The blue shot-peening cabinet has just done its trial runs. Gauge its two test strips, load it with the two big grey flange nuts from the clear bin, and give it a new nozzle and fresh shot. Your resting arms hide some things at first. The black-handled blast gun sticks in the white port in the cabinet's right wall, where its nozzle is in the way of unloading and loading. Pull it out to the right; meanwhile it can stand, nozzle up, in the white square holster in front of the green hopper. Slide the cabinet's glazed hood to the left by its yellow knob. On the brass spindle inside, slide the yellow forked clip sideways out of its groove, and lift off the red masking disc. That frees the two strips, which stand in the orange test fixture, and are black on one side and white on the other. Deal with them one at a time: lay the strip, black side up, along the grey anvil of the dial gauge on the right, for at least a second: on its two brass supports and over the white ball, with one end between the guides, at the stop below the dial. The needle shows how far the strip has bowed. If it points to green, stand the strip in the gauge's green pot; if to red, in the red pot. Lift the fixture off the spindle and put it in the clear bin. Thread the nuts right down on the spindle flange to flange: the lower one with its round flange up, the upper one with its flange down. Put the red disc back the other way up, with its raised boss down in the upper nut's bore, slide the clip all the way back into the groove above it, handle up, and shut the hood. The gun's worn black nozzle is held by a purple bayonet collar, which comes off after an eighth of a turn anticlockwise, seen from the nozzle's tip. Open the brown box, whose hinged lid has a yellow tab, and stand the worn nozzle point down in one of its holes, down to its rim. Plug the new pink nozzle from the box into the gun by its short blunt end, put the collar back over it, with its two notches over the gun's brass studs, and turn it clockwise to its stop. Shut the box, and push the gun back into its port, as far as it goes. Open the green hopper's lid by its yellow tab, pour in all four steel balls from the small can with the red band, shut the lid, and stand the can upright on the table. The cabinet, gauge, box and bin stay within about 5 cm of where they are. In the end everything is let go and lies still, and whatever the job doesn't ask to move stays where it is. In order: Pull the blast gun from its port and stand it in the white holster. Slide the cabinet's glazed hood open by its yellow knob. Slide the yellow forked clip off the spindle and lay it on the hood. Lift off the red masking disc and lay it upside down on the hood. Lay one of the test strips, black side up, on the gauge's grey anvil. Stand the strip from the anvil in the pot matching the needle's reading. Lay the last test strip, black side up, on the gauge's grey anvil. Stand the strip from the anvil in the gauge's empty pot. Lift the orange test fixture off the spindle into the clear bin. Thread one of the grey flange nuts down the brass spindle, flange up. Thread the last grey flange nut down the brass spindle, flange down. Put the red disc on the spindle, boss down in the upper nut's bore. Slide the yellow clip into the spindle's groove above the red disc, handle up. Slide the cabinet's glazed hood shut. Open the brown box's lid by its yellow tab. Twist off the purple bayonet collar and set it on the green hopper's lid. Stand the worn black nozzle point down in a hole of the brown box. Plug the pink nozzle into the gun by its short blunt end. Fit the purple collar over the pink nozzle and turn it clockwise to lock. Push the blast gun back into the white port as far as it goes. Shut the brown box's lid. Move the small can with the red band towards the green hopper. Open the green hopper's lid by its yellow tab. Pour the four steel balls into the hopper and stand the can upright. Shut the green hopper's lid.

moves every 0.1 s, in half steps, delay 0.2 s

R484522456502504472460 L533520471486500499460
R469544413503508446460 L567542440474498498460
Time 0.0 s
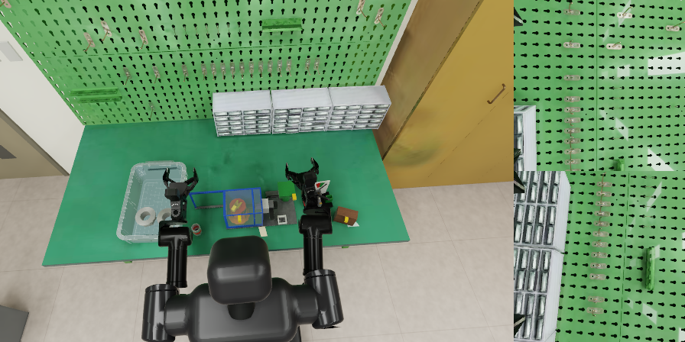C558 R548771441481494598598493519107e557791296 L419766430498475597600500502106e426793288

R455564390501506438460e577498392 L589548423470500497460e493508419
R455564388501506436471e591484399 L589552421470500497460e478502428
R454564386500504434484 L591548421470502501464
R453564388499504438493 L593550424468502499476
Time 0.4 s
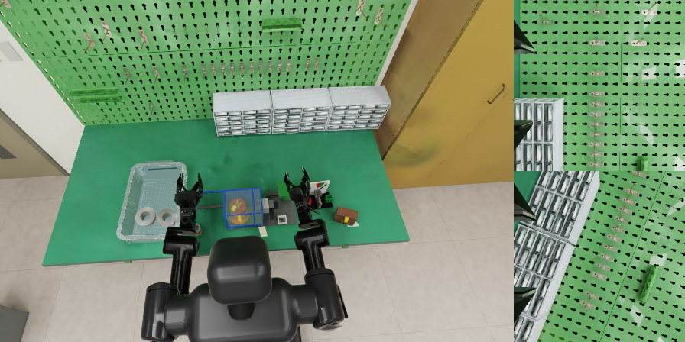C558 R542780422487497599587452510057e565791282 L432775417495495600600500505054e426794278

R453562388499506438500 L589546423470500497490e503500460
R453562388499506438500 L589546423470500495500e497498470
R453560388501506438500e525476442 L591548423470502499500
R455562388501506438500e514480449 L591546423470502497500
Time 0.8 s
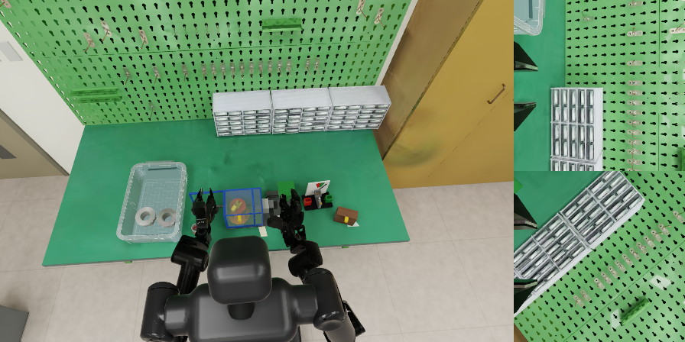C558 R534791400493501600556417504051e573787266 L450786402494519598600500506030e428794268

R453564390499504440500 L591546423470500495500
R455572394499506442500 L589546425470500497500e531500491
R464596425500504456500 L589548425468500497500e529500494
R472618453498502472500 L584544429470502497500
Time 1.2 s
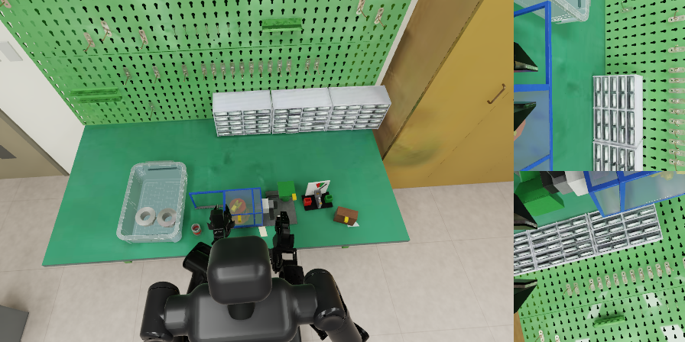C558 R526802378500499600513401499051e573785258 L467797386493541591600499508030e436794264

R491624489497502484500 L589542427470500495500
R495624514 L589548423468500497500
R503570516 L554528456482502498500
R503518510e500506520 L517504493
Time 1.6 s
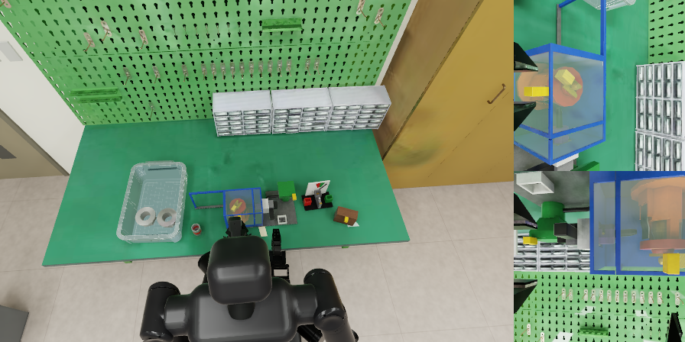C558 R522827373500500600500400500051e567786257 L484807370493561579600500509030e442794263

R500496504e507502513
R498496504
R500498502
hold
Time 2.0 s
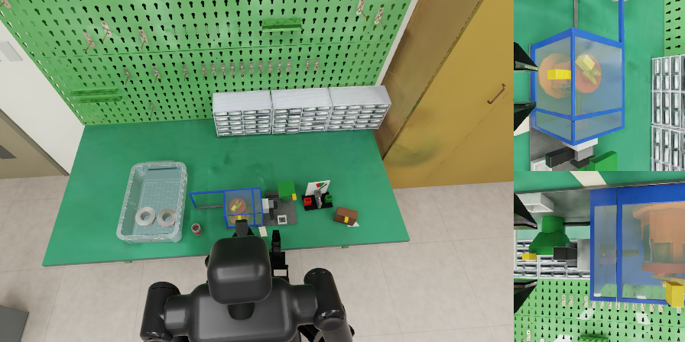C558 R523830374501501600500400501051e565788261 L486807369494562578600500508030e442794264

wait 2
R496500528
R489502555
R486500571
R486500567
R492498543e498510548
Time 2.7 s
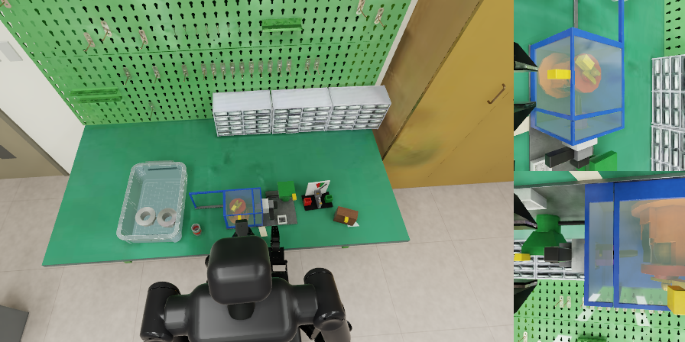C558 R521830383500501600500400501051e564790266 L486807370494562578600500508030e442794264

R493498534e504506545
R491500533
R493500534
R496502526
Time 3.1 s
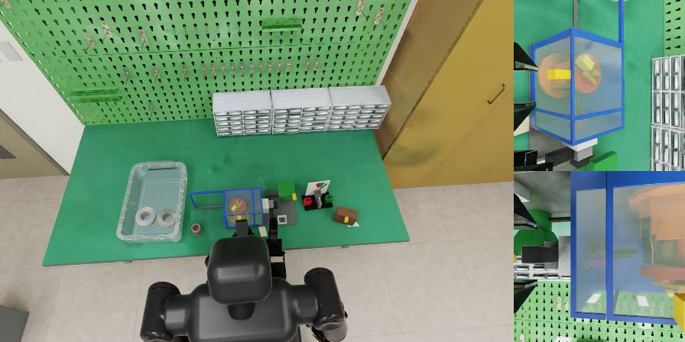C558 R520830391501500600500400500051e562792274 L486807370494562578600500508030e442794264

R496500520
R498500518e506500529
R499500516e508500529
R498498518
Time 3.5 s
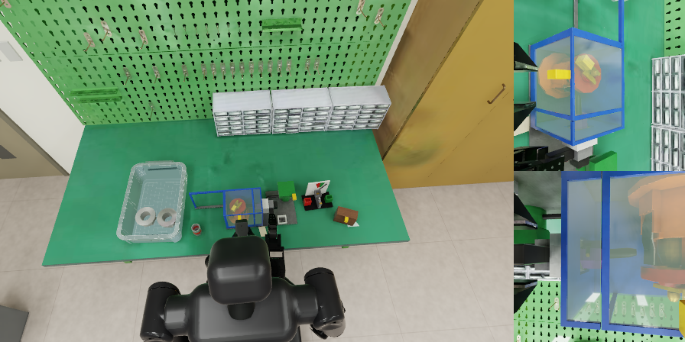C558 R519831395501501600500400501051e562792279 L486807370494562578600500508030e442794264

R501500516
R501502514
R499502508500502500460
R500500504500502500460
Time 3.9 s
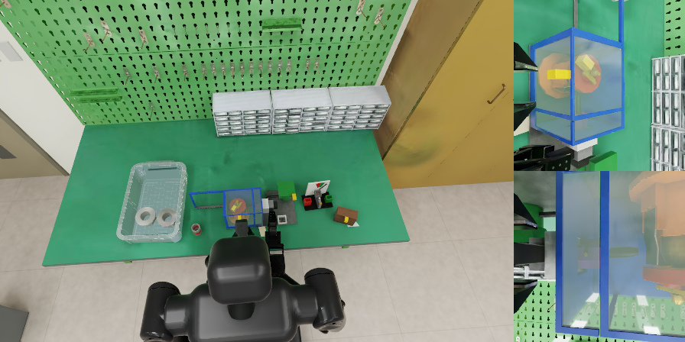C558 R519830399500500600500400500051e562792282 L486807370494562578600500508030e442794264

R498500500500500500468e505498508
R500500500500500500487e507498509
R500500500500500500488
R500500500500500500488
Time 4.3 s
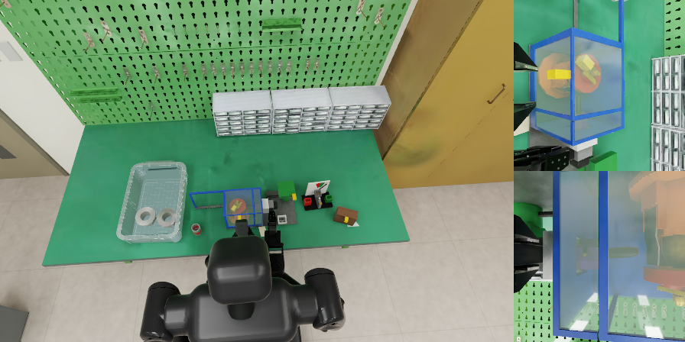C558 R519830399501500600500400500020e562792284 L486807370494562578600500508030e442794264

R500500500500500500488
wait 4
R512500501
R524500502
R544500504
R556500503
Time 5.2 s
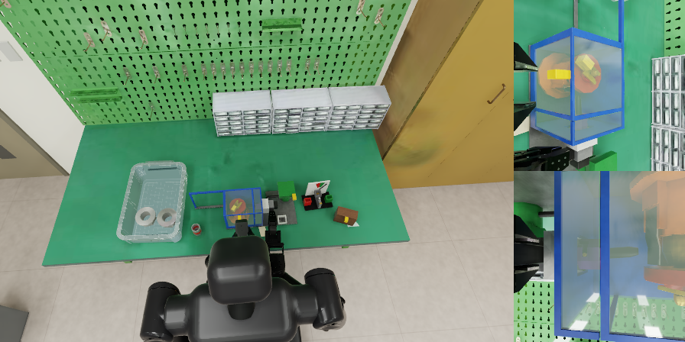C558 R521830399501500600500400500020e564792284 L486807370494562578600500508030e442794264

R562500503
R560500503
R562496503
R568496502
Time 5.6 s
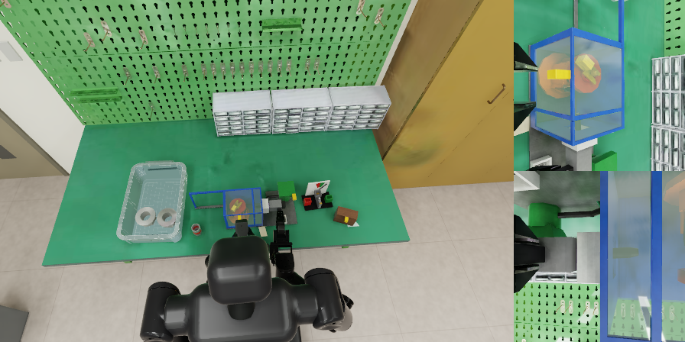C558 R532831400501501600500400501020e572790282 L486807370494562578600500508030e442794264

R581496497
R587496491
R554500485497500532490
R516504479494500566490
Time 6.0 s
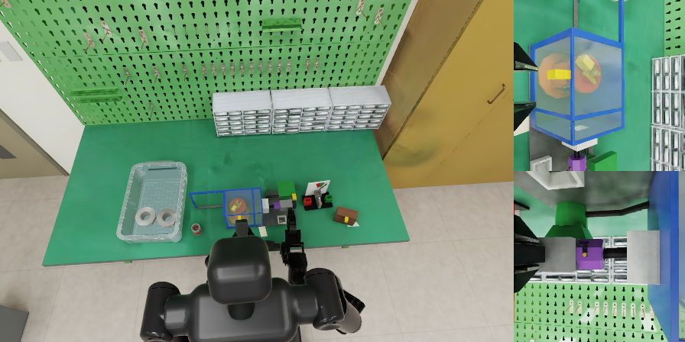C558 R547831399501501600500400501020e579786280 L486807370494562578600500508030e442794264

R496500476495502578490
R500502476495504578490
R486504479495502578490
R475508482495502578490
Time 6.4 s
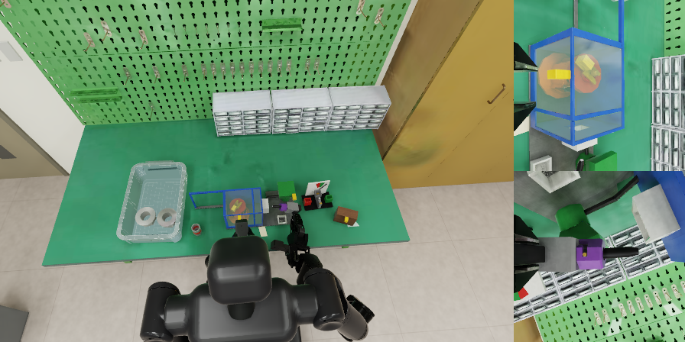C558 R548832395500506600551414505020e582785274 L486807370494562578600500508030e442794264

R467510483495502578490
R463510483495502580490
R461508485495502578490
R459510484495502578490
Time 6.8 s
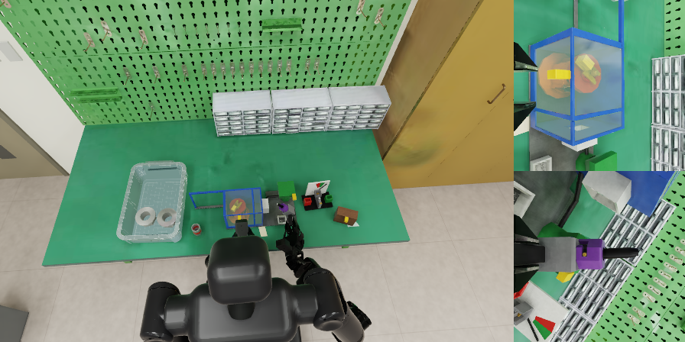C558 R541834391496508600590458507020e577786271 L486807370494562578600500508030e442794264

R471522489495502556490
R482538494497502534490
R490522501501500516490
R496504504e499502512
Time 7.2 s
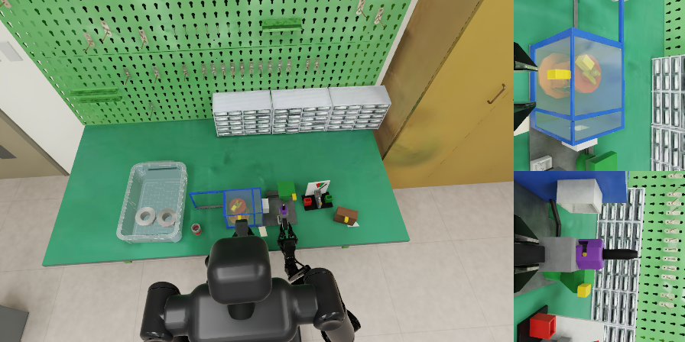C558 R535840388493510599600498507020e570789270 L486807370494562578600500508030e442794264

R498492504e507500509
R500492504
R500494502
R500492504
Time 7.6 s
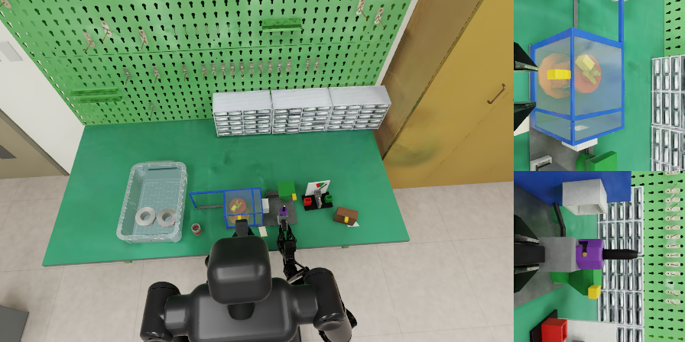C558 R534841388493510599600500507020e568790272 L486807370494562578600500508030e442794264

R500494502
R500496502
hold
hold
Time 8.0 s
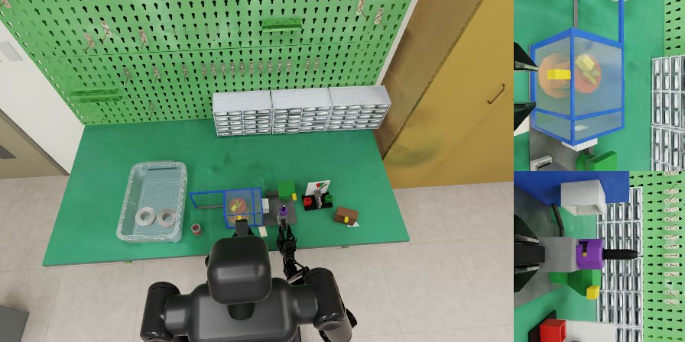C558 R534840389493509599600501507020e568790272 L486807370494562578600500508030e442794264

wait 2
R500502500502502498490
R500506500
R498516498
R498516498
R498516500e502502520
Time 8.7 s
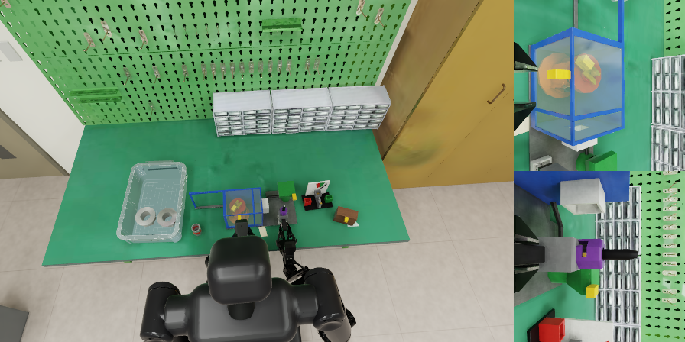C558 R535841389494508599600500507020e568790273 L486807370494562578600500508030e442794264

R496516500e504502524
R498518500
R500518500
R500512500
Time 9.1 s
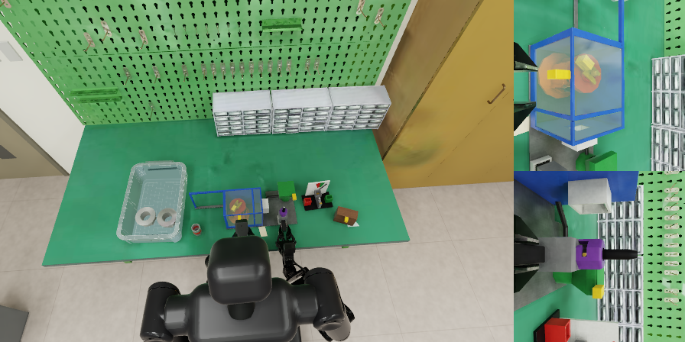C558 R534844389493508599600500507020e567791276 L486807370494562578600500508030e442794264

R498506500500502500527
R498502498500502500527
R498504498498500500521e505498506
R500508496498500500506e508498505
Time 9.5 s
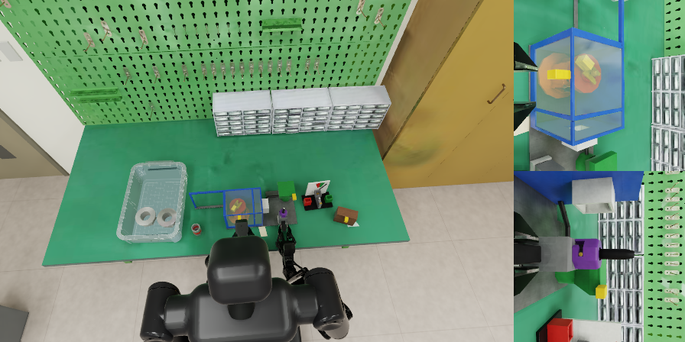C558 R534845389494507600600500506040e566791277 L486807370494562578600500508030e442794264

R500508498
R500506498
hold
hold
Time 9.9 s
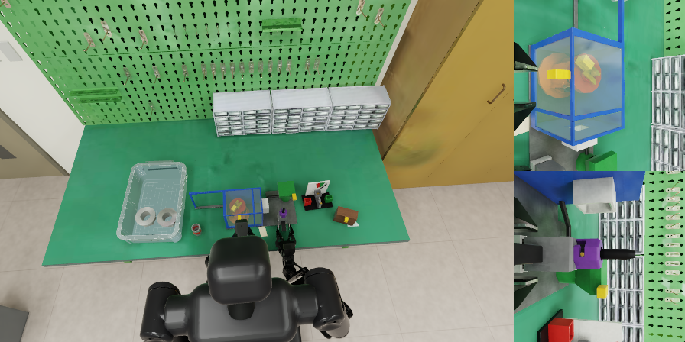C558 R534845389494508600600500506045e567791278 L486807370494562578600500508030e442794264

hold
hold
hold
hold
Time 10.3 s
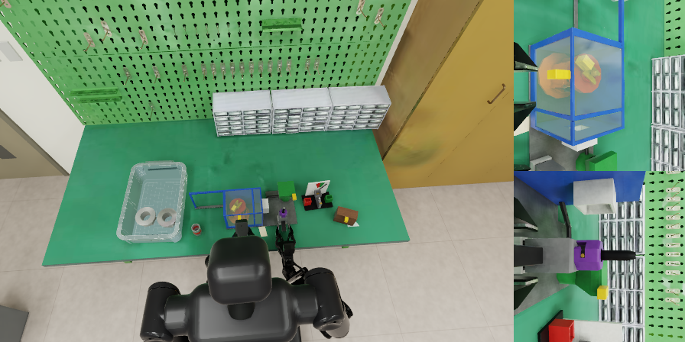C558 R534845389494508599600500506045e567791276 L486807370494562578600500508030e441794266

R502498472 L488520527
R505496444 L477538554
R502500426 L466546569502500504500e455506558
R502500426 L468546570e448504566
R500500454 L475536556
R500502482 L489526539
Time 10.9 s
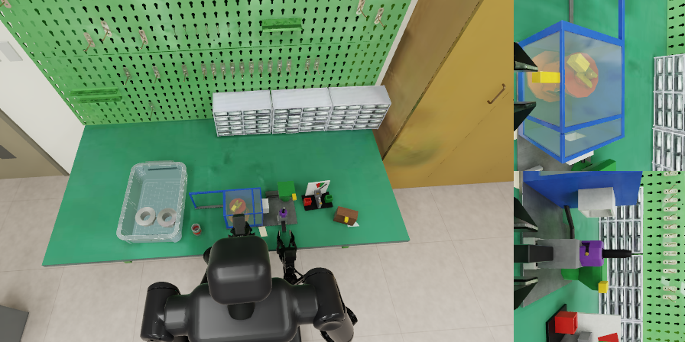C558 R535844378494508600600500506045e570789271 L482816382495562579600499507030e436795272

L464512517e452496522
L432504502e423492507
Re509498507 L414498499
Re511498507 L414498497
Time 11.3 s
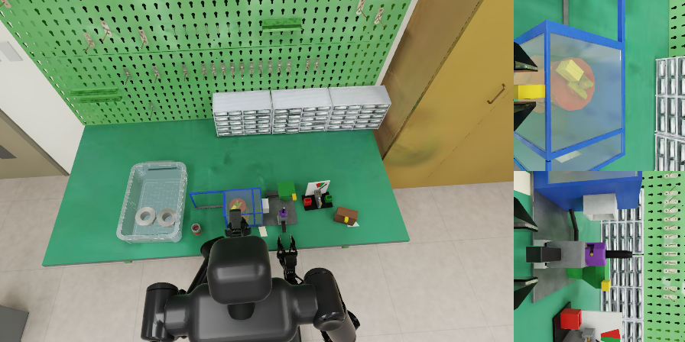C558 R535845375494508599600500506045e571788269 L475819386495562578600500507030e428794277

L416500493
L414500493e431482482
L414500493e433478480
L414500495
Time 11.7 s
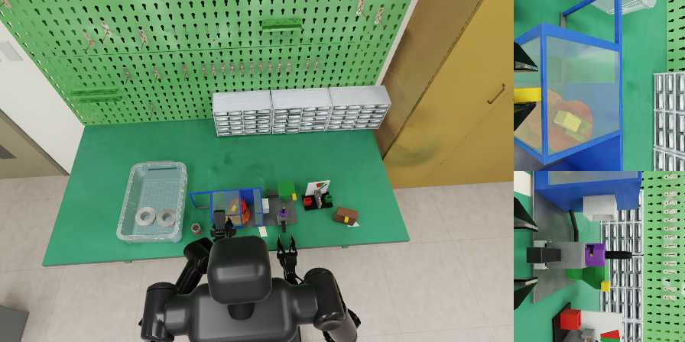C558 R535845375494508599600500506045e572788269 L459819385495562579600499507030e414791274

L416500493
L414500493
L436500495
L458502496
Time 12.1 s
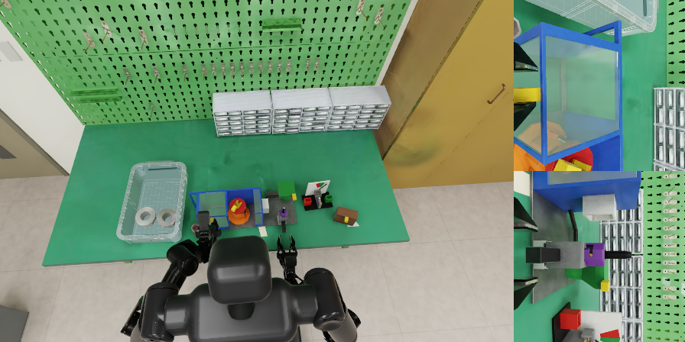C558 R535844375494508599600500506045e572788269 L443819384495561579600499507030e404787270

L482502496
L492502497
hold
hold
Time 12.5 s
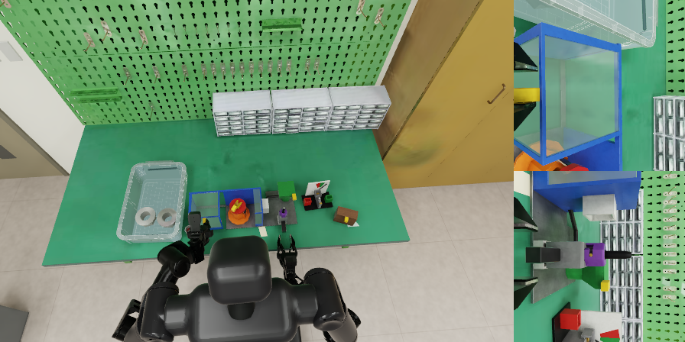C558 R535844375494508599600500506045e572788269 L438819384494561579600500507030e400785267

hold
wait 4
L511470465
L522442430
L559450473500530500500
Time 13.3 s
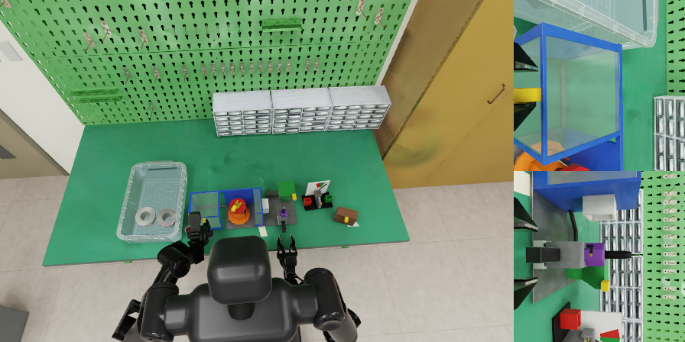C558 R535844375494508599600500506045e572788269 L438817381493562578600501508030e399785268

L590472530500558500500
L593474562502566502500
L597474564502566502500
L584492569504552502500
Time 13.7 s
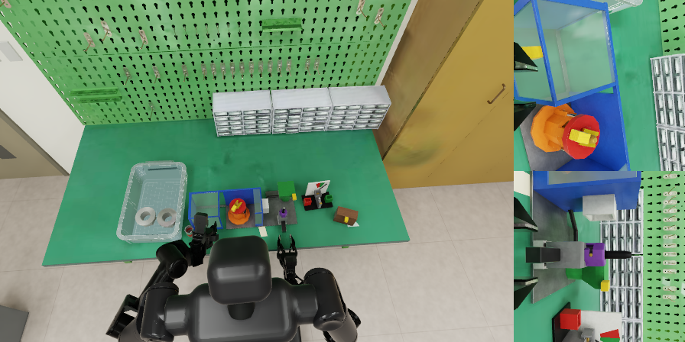C558 R535844375494508599600500506045e572788269 L455810381521563575597499474030e395782275

L574510575504538502500
L546512544500520500500
L517500517
L502498504
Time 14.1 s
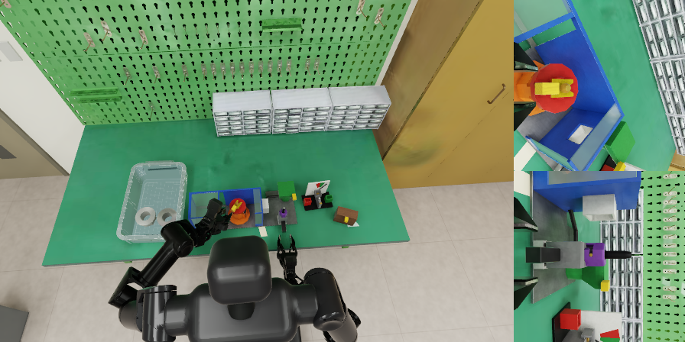C558 R535844375494508599600500506045e572788269 L469811392541562567585500448030e393779292

hold
hold
L509510513500498500500
L514520521
L518522522
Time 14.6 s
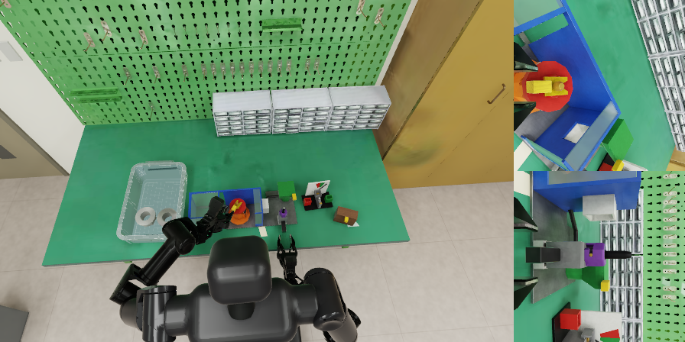C558 R535844375494508599600500506045e572788269 L470812394541562567585501448030e394779295

L512516519500498500500
L511512515
L509510513
L509510511
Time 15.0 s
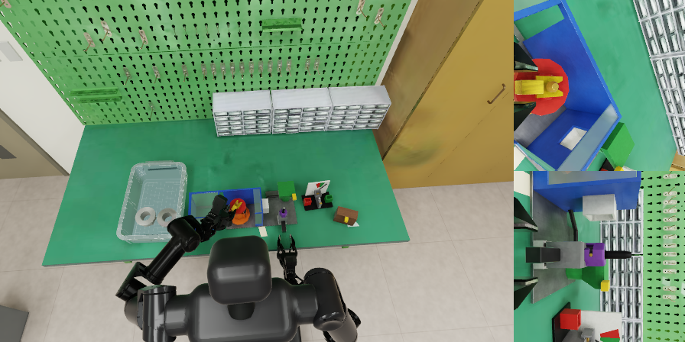C558 R535844375494508599600500506045e572788269 L472815398540562568586501449030e397780297

L507508511
L507508511
L507508511
L506504504
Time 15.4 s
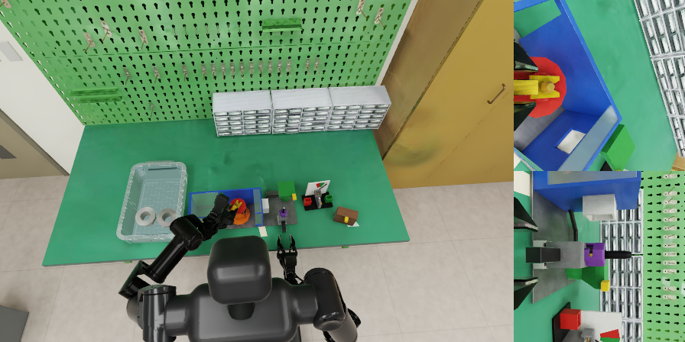C558 R535844375494508599600500506045e572788269 L473817400540562568586501449030e399780298

L504500502500500500470
L502500502500500500470
L502500500500500500482
L500500500500500500485
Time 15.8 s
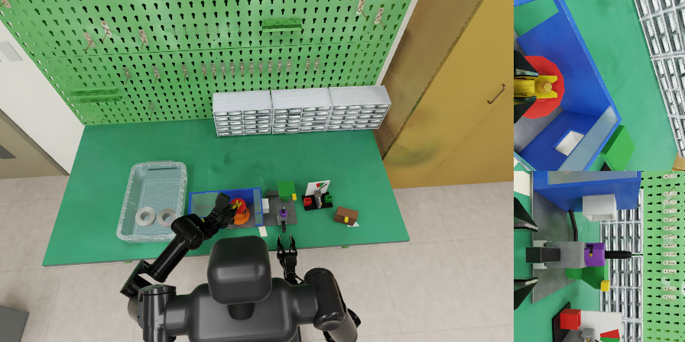C558 R535844375494508599600500506045e572788269 L474818401540562568586501449016e400781299

L500500500500500500485
L500500500500500500485
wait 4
L497500490500496500490
L494500481500490500490
L491500463500480500490
L490500451500472500490
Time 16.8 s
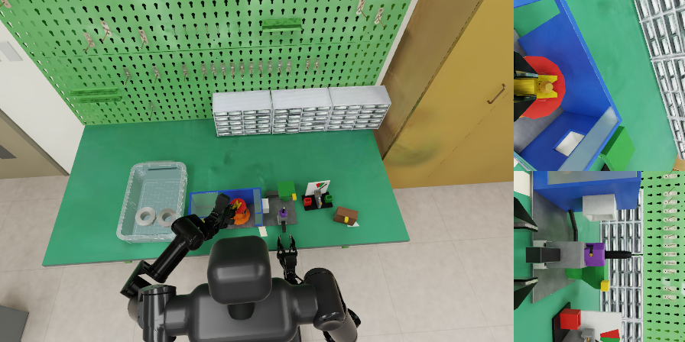C558 R535844375494508599600500506045e572788269 L473818399537562569588501452016e401782297

L493454467498482498490
L501406486
L457404534506496499490
L421436557506492499490
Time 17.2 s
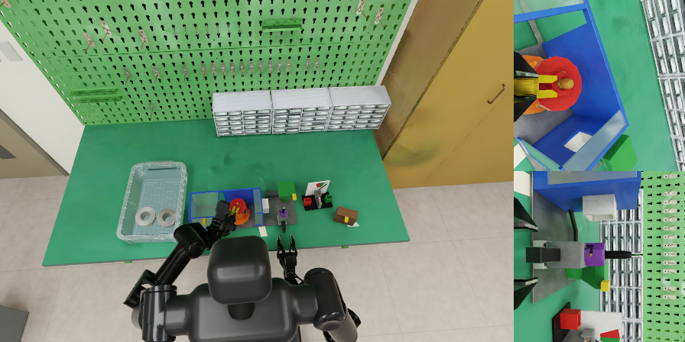C558 R535844375494508599600500506045e572788269 L472810392528564571593500463016e402784292

L394474563502490502490
L392488565502490500490
L418518549502492500490
L449544530500494502490
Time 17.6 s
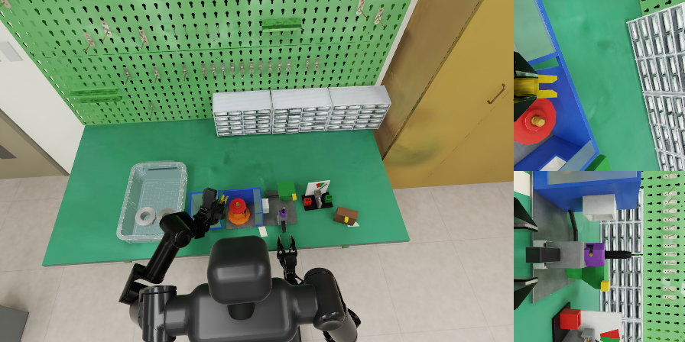C558 R535844375494508599600500506045e572788269 L455803403526562574594500467016e399781296

L481544508
L496528498
L500510498
L498506498
